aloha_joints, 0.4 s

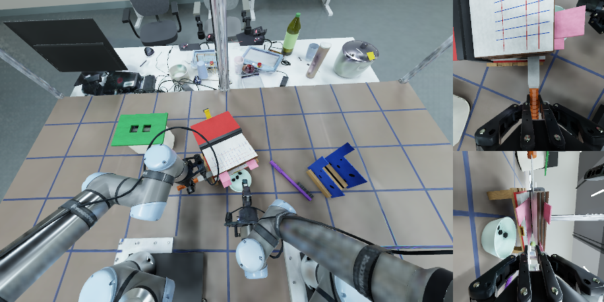R joints 137 -80 139 -44 133 100, 338 -86 123, 98 3 -20, 20 1 98, 21. L joints -103 -85 -130 -53 88 54, 350 151 125, 2 -3 -100, -91 -41 0, 21. Camera 181 -34 810, 42 3 -91, -2 -100 -5
[-1.794, -1.484, -2.270, -0.930, 1.536, 0.939, 0.23, 2.391, -1.393, 2.419, -0.773, 2.326, 1.748, 0.24]

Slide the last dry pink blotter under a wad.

[-1.784, -1.505, -2.308, -0.873, 1.535, 0.949, 0.00, 2.246, -1.525, 2.437, -0.586, 2.171, 1.763, 0.25]
